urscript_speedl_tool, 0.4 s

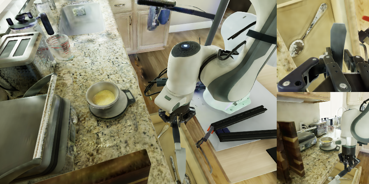R 151 551 315, 9 99 -5, 99 -9 -4, 27. Camera 556, 0 75 66, 100 0 0

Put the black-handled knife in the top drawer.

speedl(in_tool([-0.041, -0.001, 0.132, 0.20, 0.11, 0.19]), a=5)
rq_move(255)
